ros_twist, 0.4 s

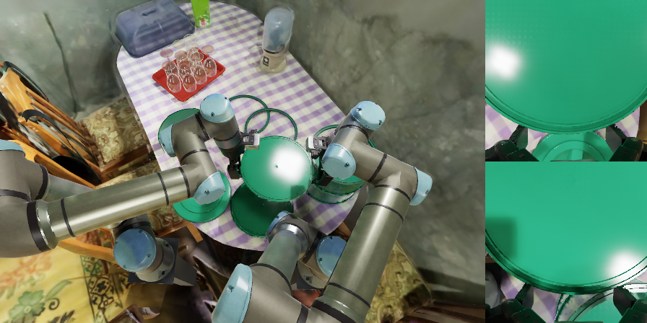R 270 -254 238, 1 20 -98, 100 -3 0, 88. L 283 -9 236, -1 -20 -98, -100 5 -1, 88. Camera -140 -28 1071, 46 1 -89, 3 -100 0

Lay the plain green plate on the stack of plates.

right_twist: {linear: {x: -0.034, y: 0.101, z: 0.000}, angular: {x: 0.00, y: 0.00, z: 0.00}}
right_gripper: {position: 0.088}
left_twist: {linear: {x: -0.035, y: 0.100, z: 0.000}, angular: {x: 0.00, y: 0.00, z: 0.00}}
left_gripper: {position: 0.087}
